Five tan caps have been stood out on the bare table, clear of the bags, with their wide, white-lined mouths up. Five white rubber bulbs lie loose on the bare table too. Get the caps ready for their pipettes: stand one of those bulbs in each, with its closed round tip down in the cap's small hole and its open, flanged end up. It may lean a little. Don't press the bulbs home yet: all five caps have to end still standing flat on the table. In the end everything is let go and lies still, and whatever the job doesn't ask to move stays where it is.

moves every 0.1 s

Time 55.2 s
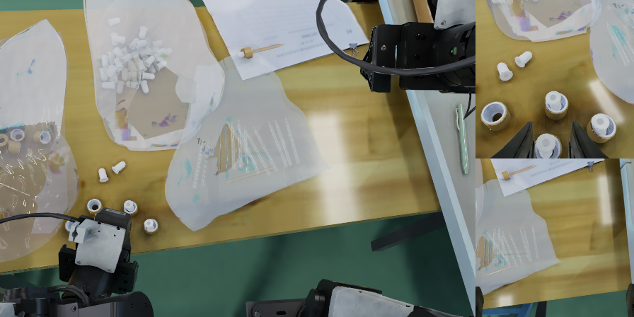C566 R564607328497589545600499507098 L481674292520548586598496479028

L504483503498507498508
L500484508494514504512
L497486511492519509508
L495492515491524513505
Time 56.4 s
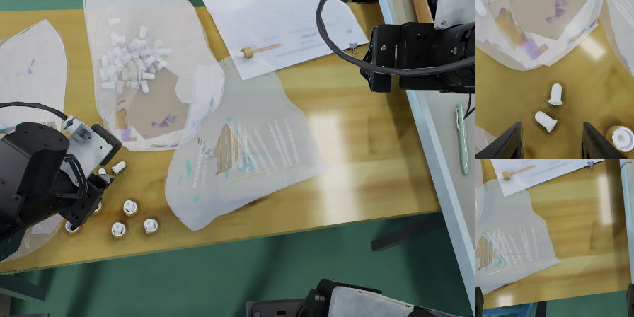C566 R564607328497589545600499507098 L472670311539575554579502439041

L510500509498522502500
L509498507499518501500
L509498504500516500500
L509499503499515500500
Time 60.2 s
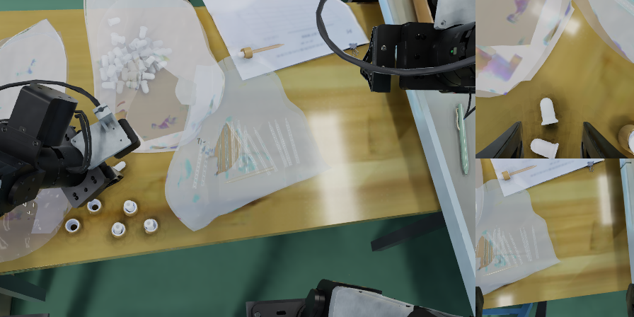C566 R564607328497589545600499507098 L476676315548581534559500419041

L502512504502497499500
L502511502
L502511502
L502510503
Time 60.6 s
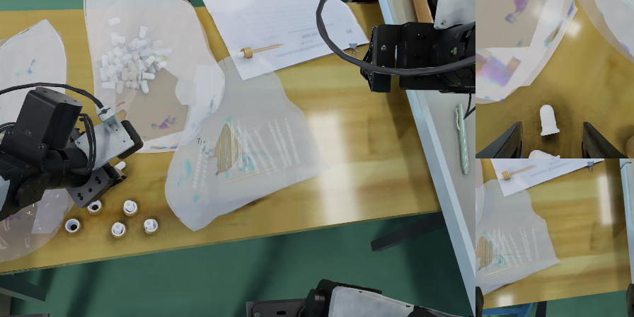C566 R564607328497589545600499507098 L477679316548580535559500419041

L501510502
L500510501
L499509500
L499507500
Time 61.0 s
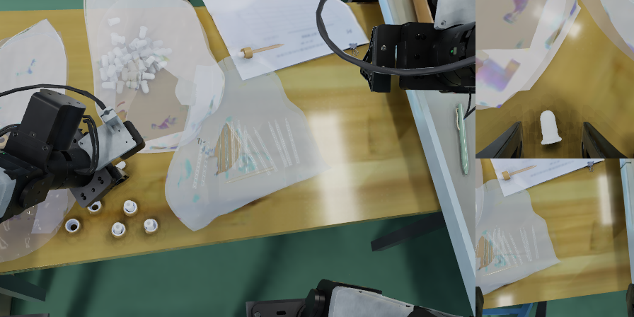C566 R564607328497589545600499507098 L477681317548580536559500419041

L499506499
L499504499
L498504498
L498505498
L498505498
L498505498
L498505498
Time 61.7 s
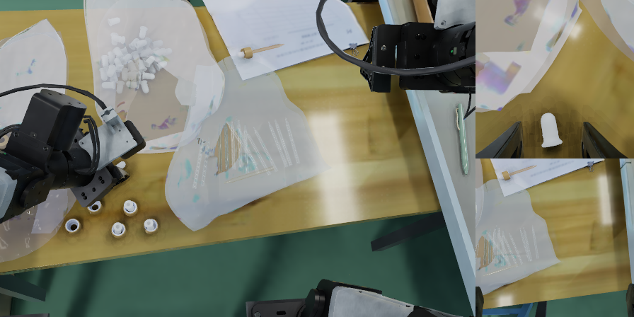C566 R564607328497589545600499507098 L478681317548580536559501420041

L498505498
L498504498
L498502499
hold
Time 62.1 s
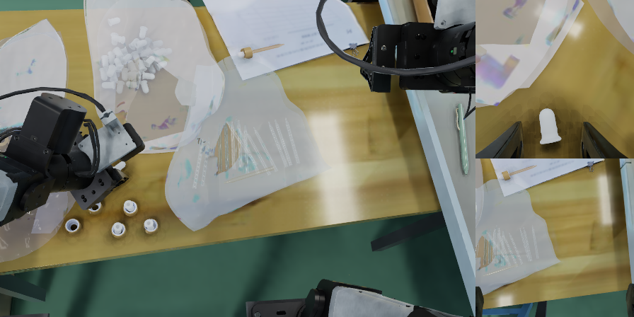C566 R564607328497589545600499507098 L477682316547580536560501420041

hold
hold
L500500500500500500467
L500500500500500500467
L500493500500500500483
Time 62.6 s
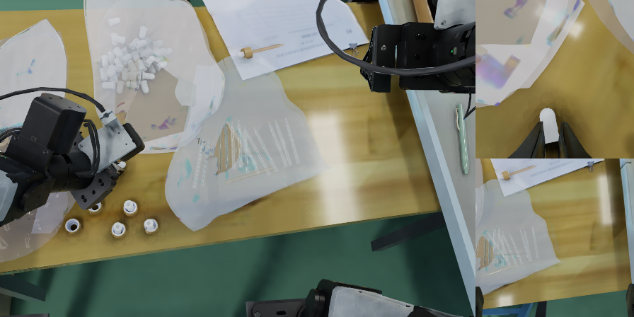C566 R564607328497589545600499507098 L477682316547580536560501420013

L500486500
L500481499497498502500
L500476500494496504500
L498473498489493506505
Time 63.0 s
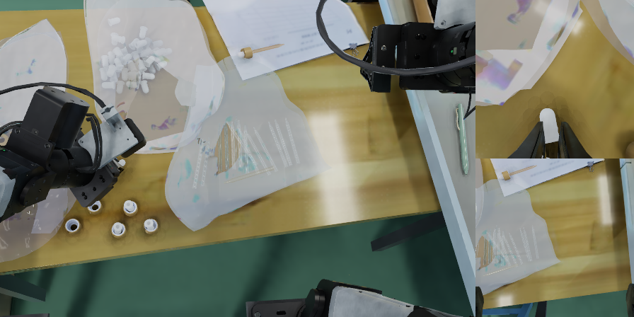C566 R564607328497589545600499507098 L477678317545582535562499421013

L494474492484491509500
L488478482480489511500
L485481476479489513500
L481485470477488514500
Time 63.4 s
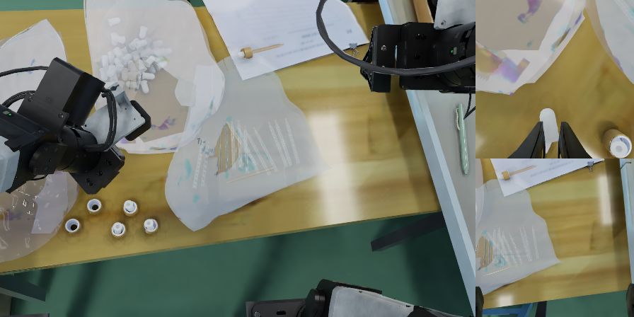C566 R564607328497589545600499507098 L477671315535590525569494428013

L479487467477488514500
L478489466477487514500
L477492464477487514500
L478495464476488514500
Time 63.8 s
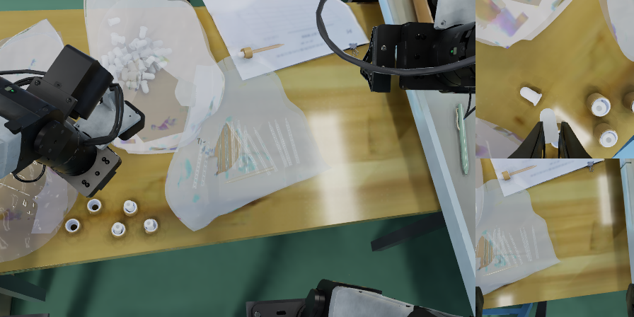C566 R564607328497589545600499507098 L473667308523597512578489438013

L478496465476488514500
L483497472482491511500
L484497474483492511500
L486497476484493510500
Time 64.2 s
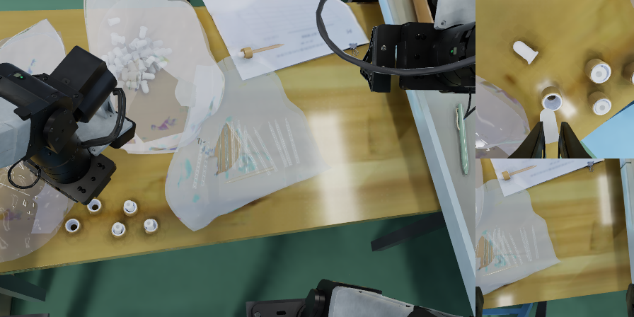C566 R564607328497589545600499507098 L469667302513599497584487448013

L487497478484493510500
L487497480485493510500
L488496481485492510500
L488496483485492510500
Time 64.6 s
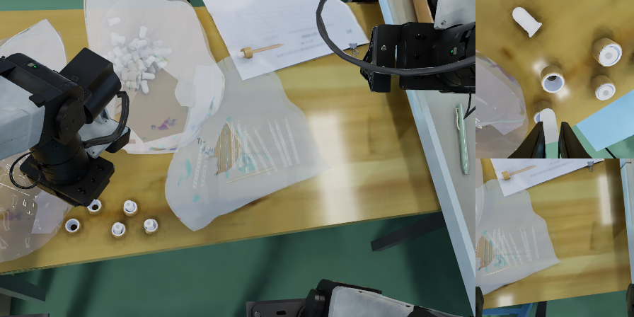C566 R564607328497589545600499507098 L467668298507599485588487455013

L489496485487494508500
L490497485485493510500
L490497484482491511500
L492496487484492509500
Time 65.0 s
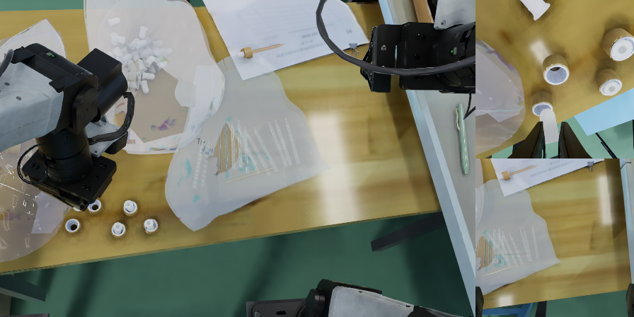C566 R564607328497589545600499507098 L466669296502597476592489461013

L492495487489495507500
L492492488492497505500
L493491490494498503500
L493491491495499503500
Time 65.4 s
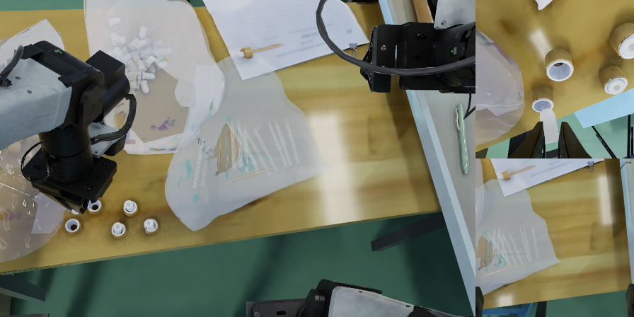C566 R564607328497589545600499507098 L465670295499596471593490465013

L494492492495499503500
L494492492495499503500
L494492492495499503500
L494492492495499503500
L494492492495499503500
L494493492495499502500
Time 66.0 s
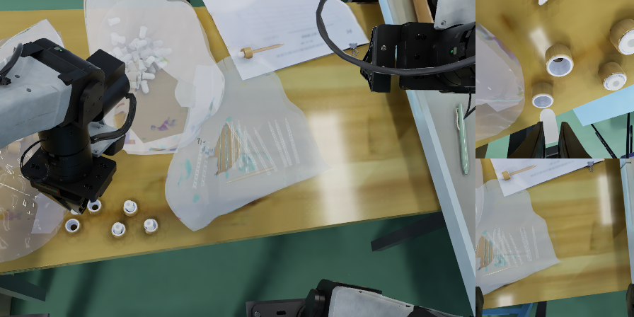C566 R564607328497589545600499507098 L465669295499595470593490465013

L495495493496499502500
L496497495497499501500
L498498497
L498498497
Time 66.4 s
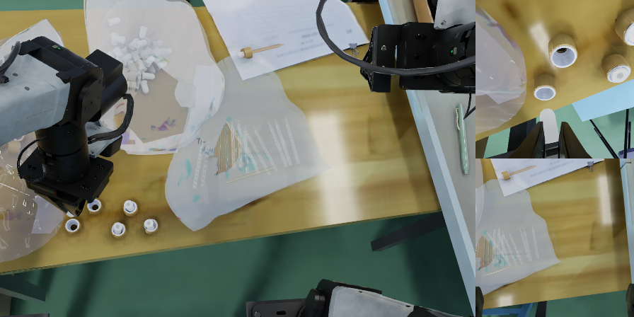C566 R564607328497589545600499507098 L464668294497594467594491466013

L499498498
L499499498
L499499498
L499499498
L499499498
L499499498
L499499498
L499499498
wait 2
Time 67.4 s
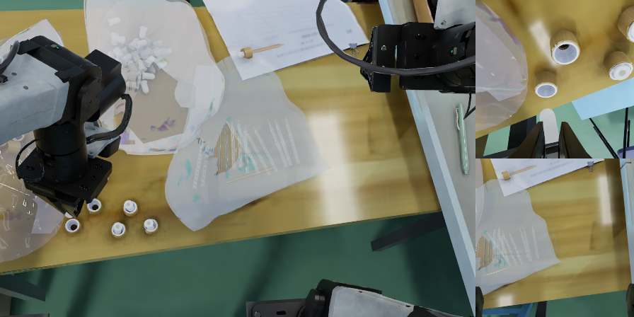C566 R564607328497589545600499507098 L464668293497594466594491467013

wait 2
L501502500
L500503500500501498500
L500505500
L501507500499501497500
L501507499499502497500
